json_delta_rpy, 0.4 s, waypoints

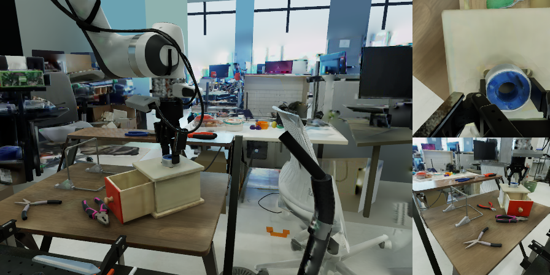R 625 -112 128, -2 0 -100, 64 77 -1, 53. Camera -56 -398 373, 94 25 -25, 26 -97 0

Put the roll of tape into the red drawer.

{"arm": {"position": {"x": -0.4, "y": 0.8, "z": -0.4}, "rotation": {"roll": -0.1, "pitch": -0.6, "yaw": 0.0}, "grip": 0.14}}
